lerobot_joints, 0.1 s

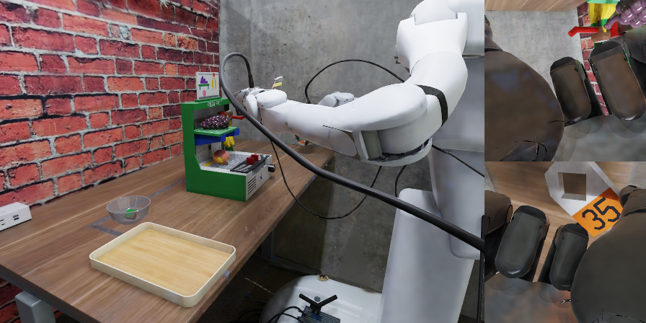R joints -76 -47 18 -108 -57 -20 42, 467 -562 70, 5 -7 -100, -75 65 -8, 46, tips -23 -129 249, -21 -186 251, -3 -137 150, 18 -140 143, 34 -152 127. L joints 62 63 9 -125 17 -15 7, 458 53 291, 15 -70 -70, 86 -25 44, 76, tips -55 123 240, -56 212 239, -19 146 142, 0 150 131, 19 159 122. Camera 42 970 418, 45 -85 -28, -88 -47 0
{"right_j1.pos": -76.1, "right_j2.pos": -46.7, "right_j3.pos": 17.9, "right_j4.pos": -108.0, "right_j5.pos": -57.3, "right_j6.pos": -20.2, "right_j7.pos": 41.7, "right_grip.pos": 48, "right_thumb_x.pos": -23.0, "right_thumb_y.pos": -128.7, "right_thumb_z.pos": 249.2, "right_index_x.pos": -21.5, "right_index_y.pos": -186.1, "right_index_z.pos": 250.6, "right_middle_x.pos": -3.4, "right_middle_y.pos": -137.3, "right_middle_z.pos": 150.1, "right_ring_x.pos": 18.3, "right_ring_y.pos": -139.8, "right_ring_z.pos": 142.8, "right_little_x.pos": 34.0, "right_little_y.pos": -151.7, "right_little_z.pos": 126.8, "left_j1.pos": 61.8, "left_j2.pos": 62.6, "left_j3.pos": 9.0, "left_j4.pos": -124.5, "left_j5.pos": 16.9, "left_j6.pos": -14.7, "left_j7.pos": 7.3, "left_grip.pos": 81, "left_thumb_x.pos": -55.1, "left_thumb_y.pos": 123.3, "left_thumb_z.pos": 240.0, "left_index_x.pos": -56.5, "left_index_y.pos": 211.9, "left_index_z.pos": 238.9, "left_middle_x.pos": -19.1, "left_middle_y.pos": 145.7, "left_middle_z.pos": 141.9, "left_ring_x.pos": -0.2, "left_ring_y.pos": 150.5, "left_ring_z.pos": 131.5, "left_little_x.pos": 18.9, "left_little_y.pos": 159.0, "left_little_z.pos": 122.3}

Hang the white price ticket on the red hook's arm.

{"right_j1.pos": -81.3, "right_j2.pos": -46.7, "right_j3.pos": 15.7, "right_j4.pos": -115.5, "right_j5.pos": -63.4, "right_j6.pos": -20.9, "right_j7.pos": 38.3, "right_grip.pos": 0, "right_thumb_x.pos": -23.0, "right_thumb_y.pos": -128.5, "right_thumb_z.pos": 249.2, "right_index_x.pos": -21.4, "right_index_y.pos": -186.1, "right_index_z.pos": 250.6, "right_middle_x.pos": -3.4, "right_middle_y.pos": -137.3, "right_middle_z.pos": 150.1, "right_ring_x.pos": 18.3, "right_ring_y.pos": -139.9, "right_ring_z.pos": 142.7, "right_little_x.pos": 34.0, "right_little_y.pos": -151.7, "right_little_z.pos": 126.8, "left_j1.pos": 61.8, "left_j2.pos": 62.6, "left_j3.pos": 9.0, "left_j4.pos": -124.5, "left_j5.pos": 16.9, "left_j6.pos": -14.7, "left_j7.pos": 7.3, "left_grip.pos": 83, "left_thumb_x.pos": -55.0, "left_thumb_y.pos": 123.6, "left_thumb_z.pos": 240.0, "left_index_x.pos": -56.3, "left_index_y.pos": 211.5, "left_index_z.pos": 238.9, "left_middle_x.pos": -19.1, "left_middle_y.pos": 145.7, "left_middle_z.pos": 141.9, "left_ring_x.pos": -0.1, "left_ring_y.pos": 150.4, "left_ring_z.pos": 131.5, "left_little_x.pos": 18.9, "left_little_y.pos": 159.1, "left_little_z.pos": 122.3}
